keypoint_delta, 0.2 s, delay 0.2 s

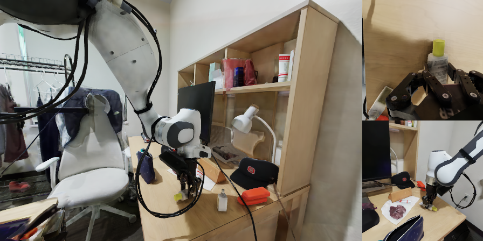R 33 373 495, 0 100 1, -60 -1 80, 44. Camera 394, 0 14 99, 100 -3 0

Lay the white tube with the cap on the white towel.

R519455515468500528531501471
